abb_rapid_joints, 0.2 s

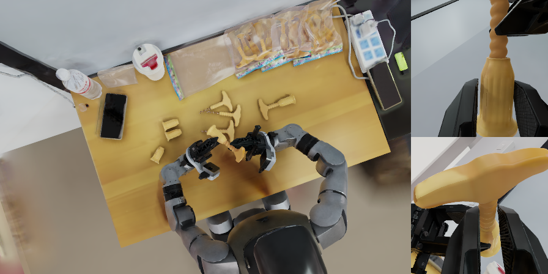R joints -47 -40 62 28 -9 -72 -28, 253 5 209, 20 86 48, 54 -50 68, 12. L joints -36 27 -12 36 82 -70 62, 284 33 197, 26 -75 61, 9 -61 -79, 24. Camera 271 85 978, 4 -2 -100, -33 -94 1
T_ROB_R: MoveAbsJ [-46.6,-40.3,62.1,27.7,-8.6,-71.9,-28.1], vmax, fine, tool0;
T_ROB_R: g_MoveTo 12.1;
T_ROB_L: MoveAbsJ [-36.3,26.6,-12.2,36.4,81.9,-70.3,62.1], vmax, fine, tool0;
T_ROB_L: g_MoveTo 24.3;

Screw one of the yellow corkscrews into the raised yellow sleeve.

T_ROB_R: MoveAbsJ [-46.4,-40.3,62.3,27.2,-8.9,-71.5,-28.1], vmax, fine, tool0;
T_ROB_R: g_MoveTo 0.0;
T_ROB_L: MoveAbsJ [-36.4,26.4,-12.8,36.2,82.1,-70.3,63.0], vmax, fine, tool0;
T_ROB_L: g_MoveTo 0.0;
